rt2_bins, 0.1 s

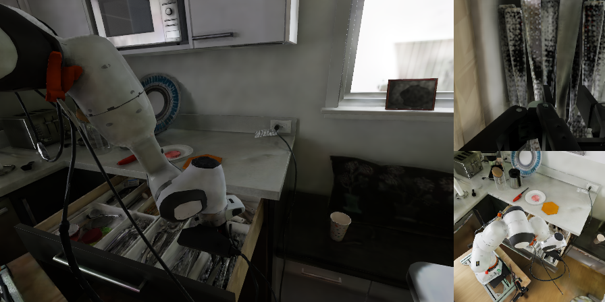R 464 -267 -124, 5 1 -100, -22 97 0, 29. Camera 75 -598 448, 75 53 -38, 56 -83 -6

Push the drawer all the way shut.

0 126 128 145 128 128 128 174
